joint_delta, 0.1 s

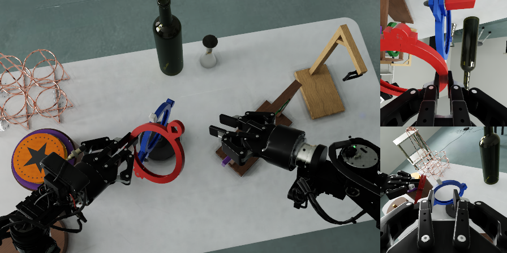R joints 41 -39 46 109 95 -29 10, 415 -57 296, 53 74 -41, 63 -67 -39, 36. L joints -59 54 -1 -103 96 7 2, 428 131 229, 64 -65 -40, 69 72 -8, 15. Camera 202 34 1011, 29 -4 -96, -14 -99 0

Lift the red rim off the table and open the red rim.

R519534468509563508537499 L518498486530481545485485
